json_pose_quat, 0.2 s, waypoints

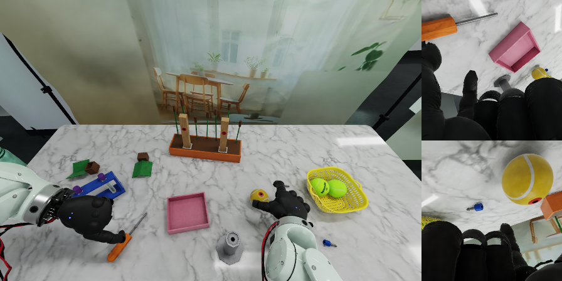R 408 -197 62, 53 46 -71, -65 76 1, 83, tips -32 -91 203, -22 -197 195, -10 -130 105, 7 -131 92, 23 -123 99. L 314 257 102, 3 -7 -100, -1 -100 7, 45, tips -35 116 208, -38 178 193, -21 130 100, -12 126 85, 11 123 92. Camera 170 -11 611, 68 0 -74, 0 -100 0
{"right": {"position": [0.408, -0.197, 0.062], "rotation": [0.357, -0.319, 0.868, 0.136], "gripper": 0.083, "thumb": [-0.032, -0.091, 0.203], "index": [-0.022, -0.197, 0.195], "middle": [-0.010, -0.130, 0.105], "ring": [0.007, -0.131, 0.092], "little": [0.023, -0.123, 0.099]}, "left": {"position": [0.314, 0.257, 0.102], "rotation": [0.035, 0.999, -0.005, 0.013], "gripper": 0.045, "thumb": [-0.035, 0.116, 0.208], "index": [-0.038, 0.178, 0.193], "middle": [-0.021, 0.130, 0.100], "ring": [-0.012, 0.126, 0.085], "little": [0.011, 0.123, 0.092]}}

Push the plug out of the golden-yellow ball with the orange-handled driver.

{"right": {"rotation": [0.356, -0.318, 0.868, 0.137], "gripper": 0.085}, "left": {"position": [0.305, 0.253, 0.087], "rotation": [0.015, 0.992, -0.123, 0.020], "gripper": 0.048, "thumb": [-0.034, 0.116, 0.208], "index": [-0.038, 0.177, 0.193]}}
